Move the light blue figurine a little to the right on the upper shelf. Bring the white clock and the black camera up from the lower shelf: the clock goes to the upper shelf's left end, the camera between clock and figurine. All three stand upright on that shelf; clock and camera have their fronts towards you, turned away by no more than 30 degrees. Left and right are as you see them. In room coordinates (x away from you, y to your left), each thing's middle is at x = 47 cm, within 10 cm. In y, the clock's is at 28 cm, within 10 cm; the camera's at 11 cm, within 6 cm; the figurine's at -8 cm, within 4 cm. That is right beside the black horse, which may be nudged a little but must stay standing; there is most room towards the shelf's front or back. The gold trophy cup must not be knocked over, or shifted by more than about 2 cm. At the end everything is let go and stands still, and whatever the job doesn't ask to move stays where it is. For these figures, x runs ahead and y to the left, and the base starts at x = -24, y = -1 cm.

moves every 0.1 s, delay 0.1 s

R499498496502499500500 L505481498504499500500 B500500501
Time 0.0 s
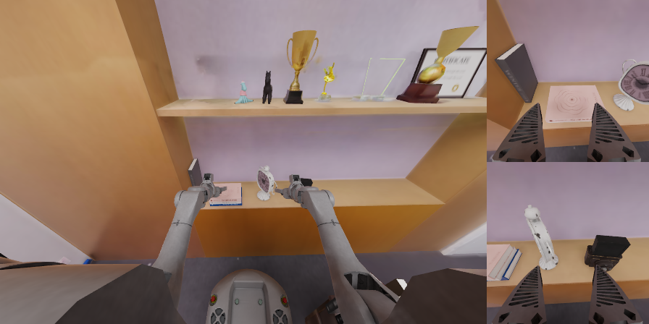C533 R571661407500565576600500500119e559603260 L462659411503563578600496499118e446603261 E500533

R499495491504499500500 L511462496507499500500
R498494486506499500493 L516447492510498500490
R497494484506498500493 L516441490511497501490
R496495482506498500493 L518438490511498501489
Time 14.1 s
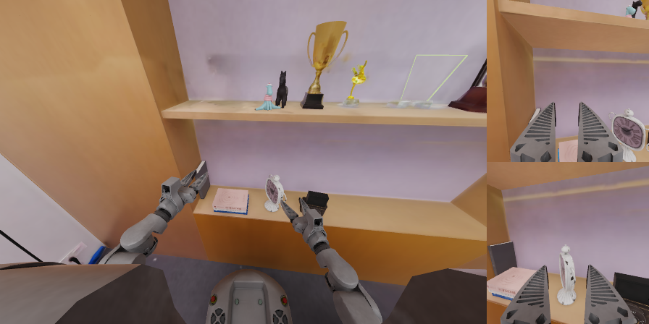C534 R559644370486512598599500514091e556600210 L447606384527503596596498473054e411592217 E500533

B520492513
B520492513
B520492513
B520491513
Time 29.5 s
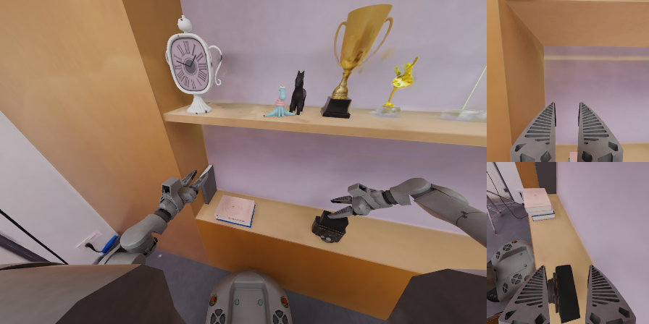C534 R620659368456580541556488582097e619576259 L448604383527503596596498473054e411590216 E500533

Re503496499
hold
hold
hold
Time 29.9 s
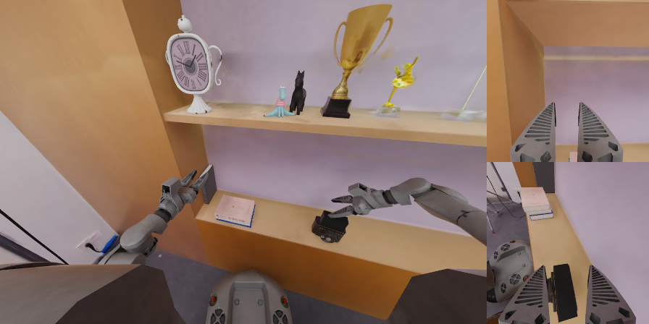C534 R620659368457580541556488582097e619575259 L448604383527503596596498473054e411590216 E500533

hold
hold
hold
hold
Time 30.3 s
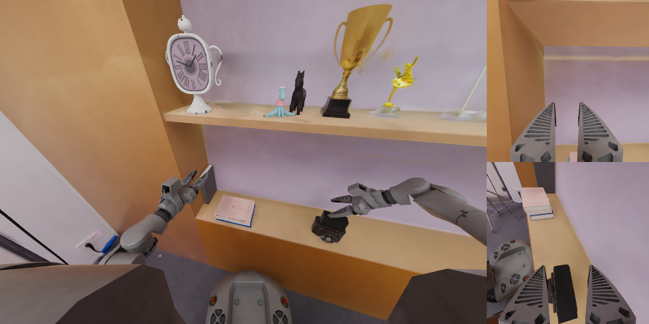C534 R620659368457580541555487583097e617576260 L448604383527503596596498473054e411590216 E500533

hold
R498514503502501503500
R496528505505501505500
R494534506505501506500
R493532507504500505500
R492523508503500504500
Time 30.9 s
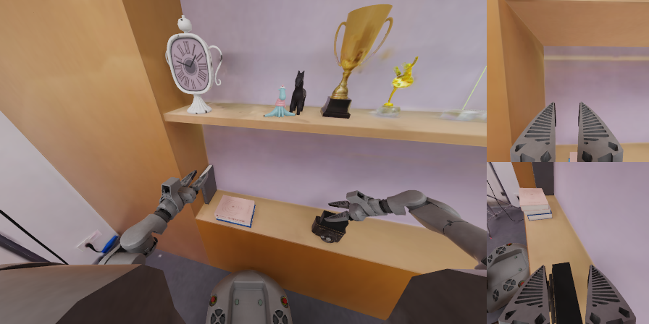C534 R619673369452575546557486581097e611581268 L448604383527503596596498473054e411590216 E500533

R492514509503500503500
R495506506
R496498505
R498499501500500501460
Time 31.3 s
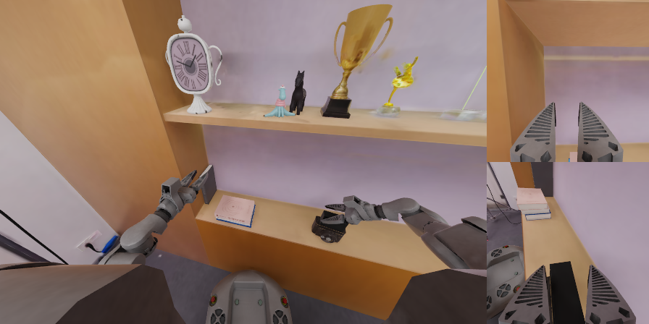C534 R618676372451572549557485581097e604581279 L448604383527503596596498473054e411590216 E500533

R499502498500500500460
R499502498499499500460
R500502497499499500460
R500502497499500500460
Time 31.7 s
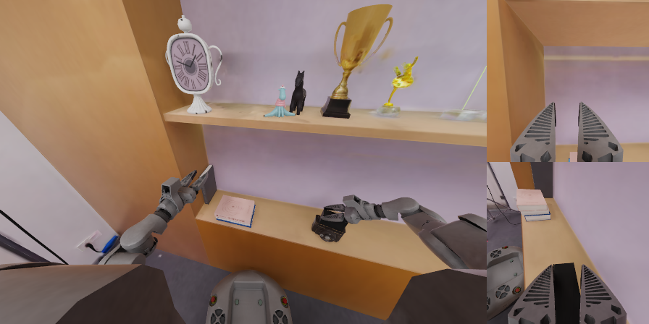C534 R618676372450572548557485581062e603581281 L448604383527503596596498473054e411590216 E500533

R499502498500500500460
R499502498
R500502498
R500501498
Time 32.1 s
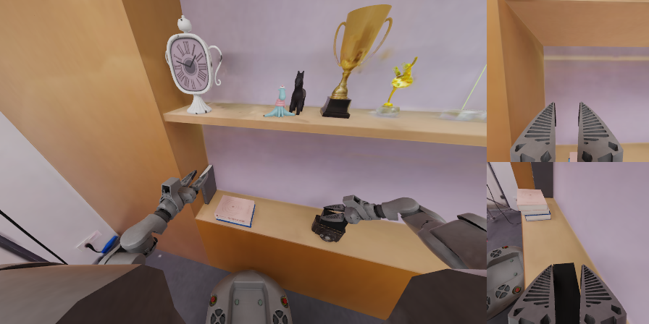C534 R617676372450572549557485581062e603581281 L448604383527503596596498473054e411590216 E500533

R500501498
R501502498
R501502498
R501501499
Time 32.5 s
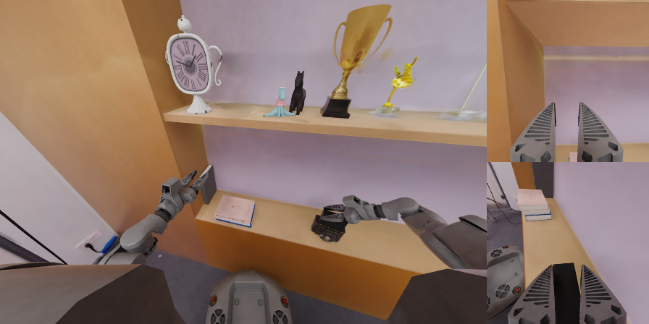C534 R617676372450572549557484581062e603581280 L448604383527503596596498473054e411590216 E500533

R501501499
R501502499
R501502498e498498505
R501501499
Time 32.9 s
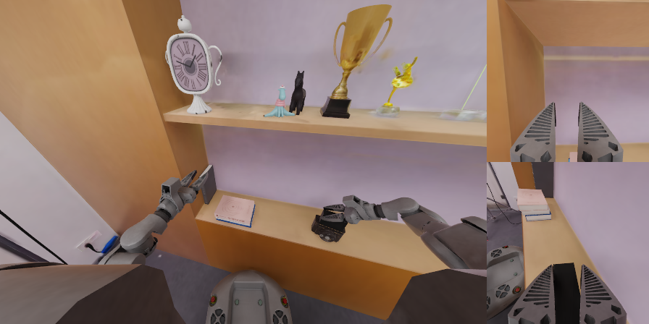C534 R618676372451572549557484581062e603581279 L448604383527503596596498473054e411590216 E500533

R498502499
R500501498
R501502498
R501502498
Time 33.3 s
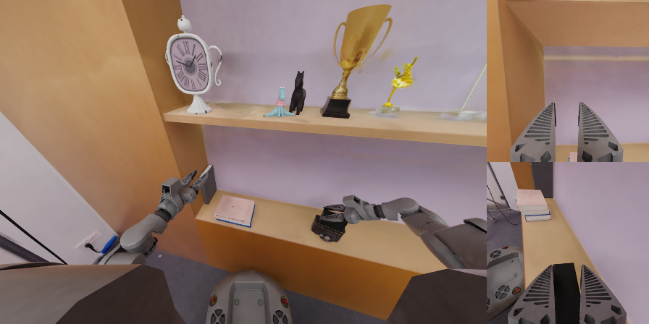C534 R617676372450572549557485581062e604582278 L448604383527503596596498473054e411590216 E500533

R496486497
R491471497
R477454491500499499490e537500423
R465448484e537489427
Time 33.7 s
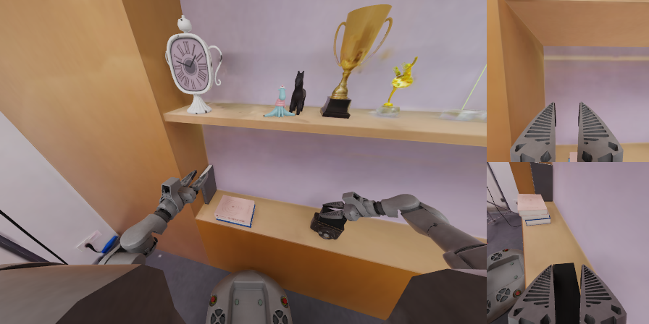C534 R613667373450571549558485580062e610582265 L448604383527503596596498473054e411590216 E500533

R454446480499497498490e533481437
R448449478499497498490e526479450
R449455480500498497490
R453460483
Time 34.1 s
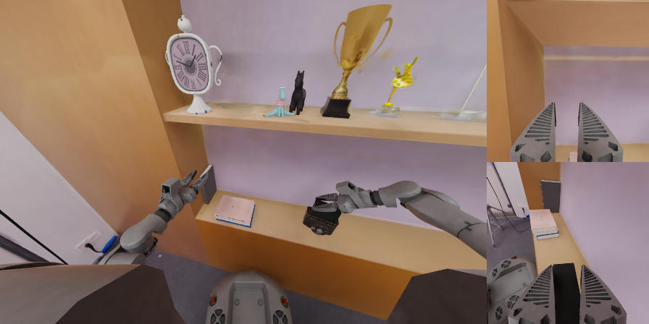C534 R591646367448571547555486582062e619577245 L448604383527503596596498473054e411590216 E500533

R453459486500499498490
R453458488
R454455492503499498490
R453455493503499498490
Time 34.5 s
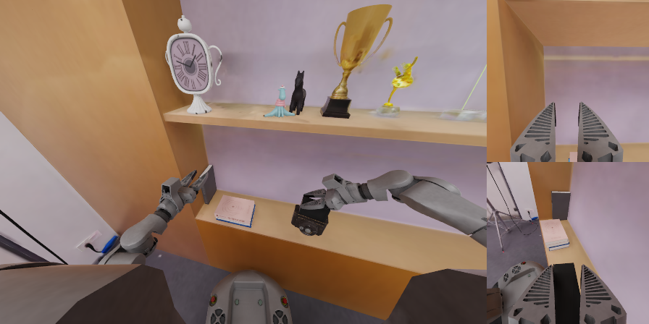C534 R568632360447572545554488583062e622574240 L448604383527503596596498473054e411590216 E500533

R455452495504499499490
R457446499505499499490
R460441501506499500490
R461438501507498500490
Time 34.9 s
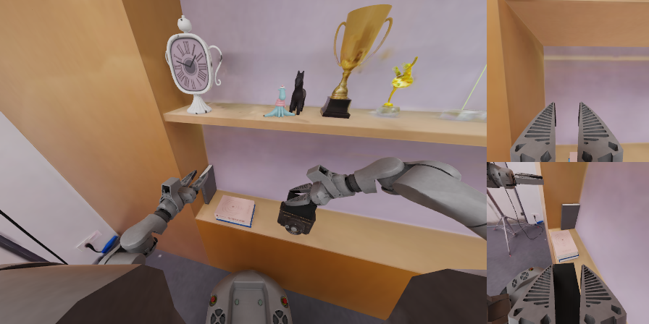C534 R546616353444571543551489585062e622574246 L448604383527503596596498473054e411590216 E500533

R465435502508498501490
R467432503508497502490
R470429505509497504490
R472425507510497505490
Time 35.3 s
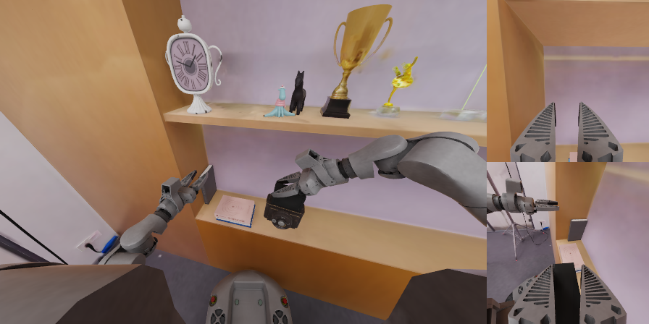C534 R529595348439567541545488588062e619573259 L448604383527503596596498473054e411590216 E500533

R475423506510496506490
R477421506511495507490e496480542
R480420505511495508490e500475536
R486417509511496508490
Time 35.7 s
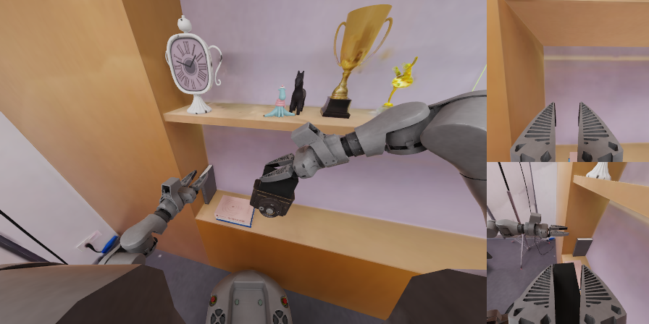C534 R516571344428559538537486592062e616569275 L448604383527503596596498473054e411590216 E500533

R489415509511496509490
R489415506510495510490
R491416504509494511490e510468513
R493415504509494512490e514466505
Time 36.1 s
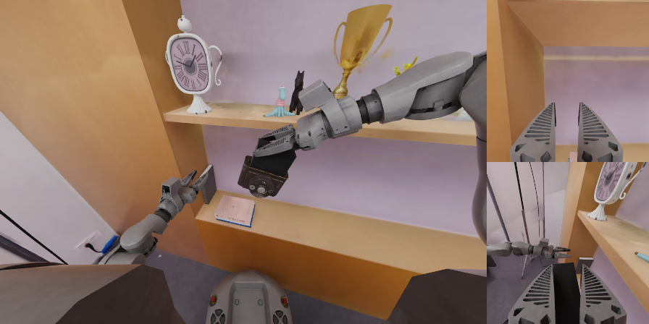C534 R509543342418546533529484594062e616560286 L448604383527503596596498473054e411590216 E500533

R497414509510495512490
R496415506509494512490
R494414507508494511490
R492413508508494511490e499461519
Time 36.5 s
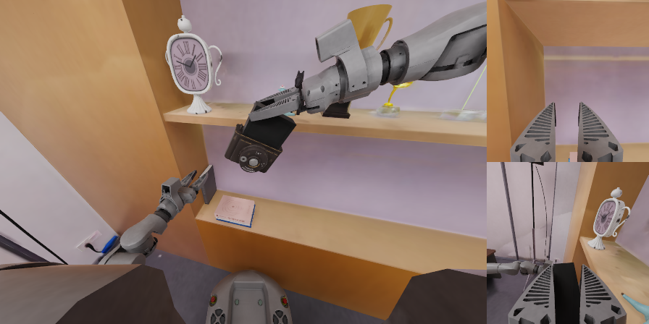C534 R506517343409532526522483596062e617548292 L448604383527503596596498473054e411590216 E500533

R492411513508496509490e496454521
R493411520508498507490
R489417529507501503490
R487425538506504499490
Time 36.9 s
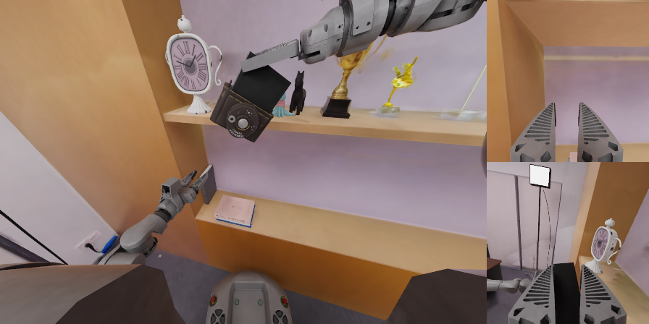C534 R500492351406526522518483597062e611530302 L448604383527503596596498473054e411590216 E500533

R487446549504508492490e468426523
R486463556501512487490e465422515
R490476557500514484490
R489483552500513484490
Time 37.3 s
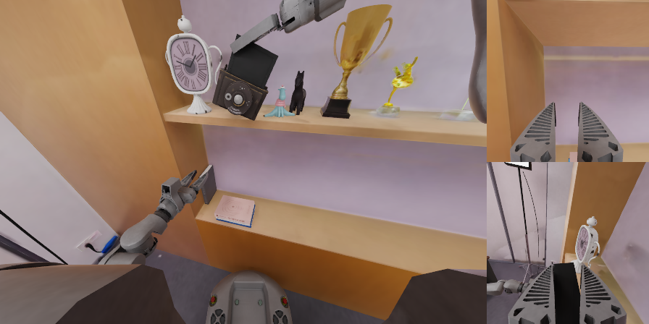C534 R496486375417545533529483594062e597506311 L448604383527503596596498473054e411590216 E500533

R488491546498512486490
R486493543497511487490
R486495538497510489490
R485494532498508491490
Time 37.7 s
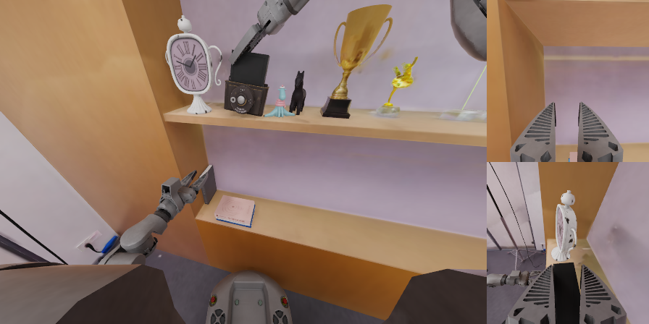C534 R494493396436565541542486590062e577488313 L448604383527503596596498473054e411590216 E500533

R485499523499505493490e447477491
R486501518500504494490e451486491
R488498509501501497490
R490500504
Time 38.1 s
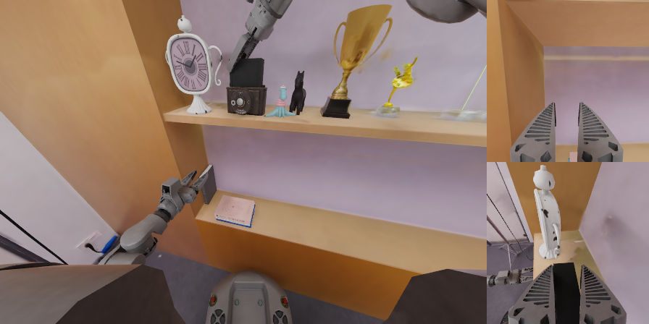C534 R491497404445572542548486587062e561482311 L448604383527503596596498473054e411590216 E500533

R494500500
R496499500
R496499500
R496499500
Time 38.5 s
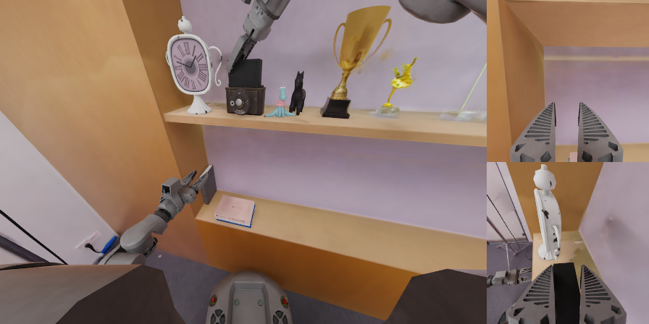C533 R492498407445572542546484587062e561482314 L450604385526502596596498474054e414591218 E500533

R496499500
R496499500
R496499500
R496499500
R496499500500500500539e493500500
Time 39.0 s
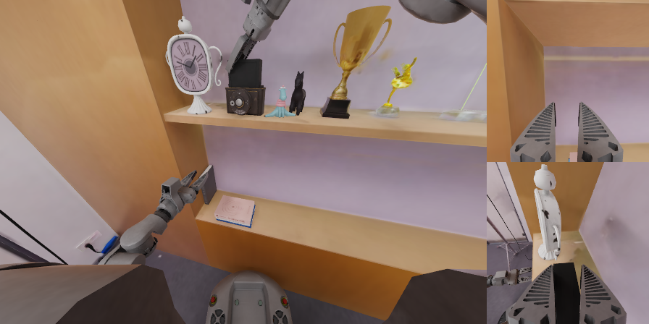C533 R492498407445572542546484587062e561483314 L450604385526502596596498474054e414591218 E500533

R496499500500500500539e493500500
R496498500500500500534
R497496501501500500508
R496496500
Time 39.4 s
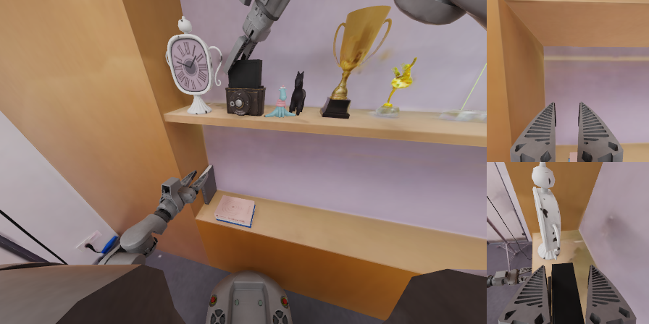C533 R491498407445572542547485587099e560483314 L450604385526502596596498474054e414591218 E500533

R498497500
hold
R503486498502499502500
R507474495503498504500
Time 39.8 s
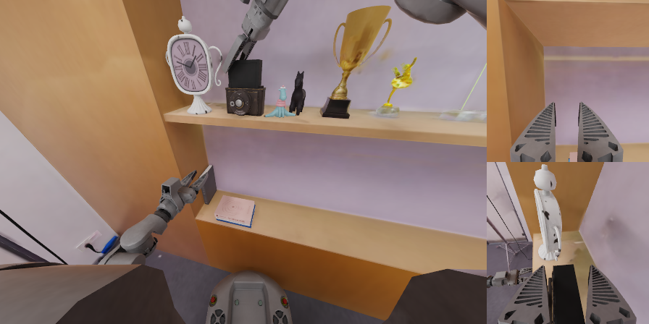C533 R491496406444571543546484587099e562482314 L450604385526502596596498474054e414591218 E500533

R511466486504497506500
R509464476505495507500
R510473472504494506500
R509483472503494505500e543497492
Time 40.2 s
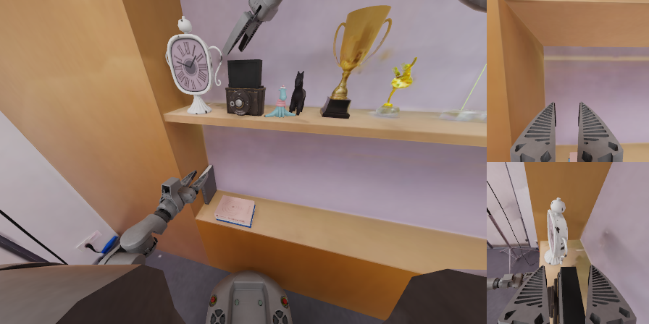C533 R493483397435563543541482589099e573480312 L450605385526503596596498474054e414591218 E500533

R506494485501497503500e527498493
R506495498
hold
hold
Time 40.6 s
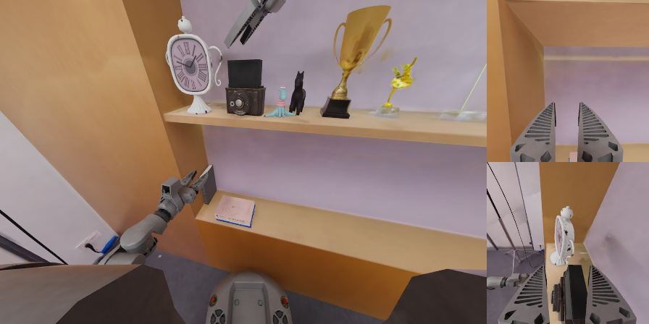C533 R495481393433561541539482590099e581479310 L450605385526503596596498474054e414591218 E500533

hold
hold
hold
hold
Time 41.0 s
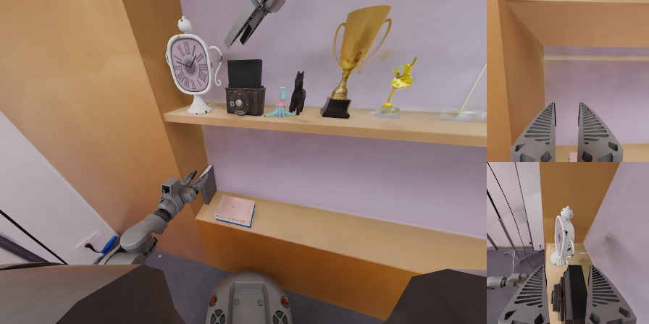C533 R495481393433561541539482590099e581479310 L450605385526503596596498474054e414591218 E500533

hold
hold
hold
hold
